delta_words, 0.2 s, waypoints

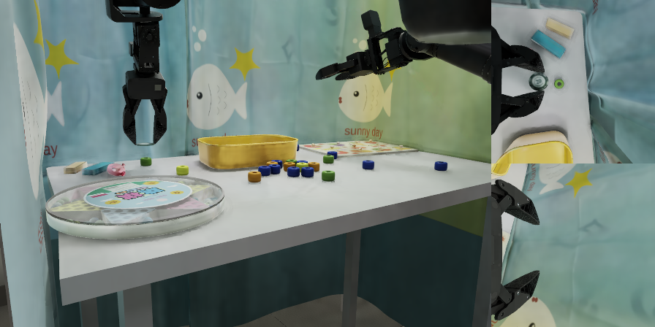R 247 -25 1254, -61 29 73, 77 1 64, 92. L -241 123 926, -13 94 31, 93 1 36, 39. Camera 194, 0 19 98, 100 0 0

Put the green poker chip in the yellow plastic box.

L right 34 up 13 away 16 tipaway 1 close 7
